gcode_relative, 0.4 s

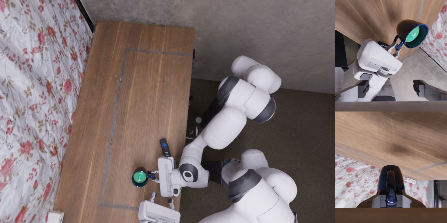R 468 294 176, 94 6 -34, -17 94 -30, 16. L 410 381 278, -5 -90 -43, 82 -28 50, 78. Camera 402 221 1252, 2 -25 -97, -100 -9 0

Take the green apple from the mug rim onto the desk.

T1 G91 G1 X-1.9 Y3.5 Z7.7 A-11.8 B-7.2 C2.5 S0.0
T2 G91 G1 X15.1 Y10.4 Z-11.9 A-12.5 B5.2 C9.2 S77.8
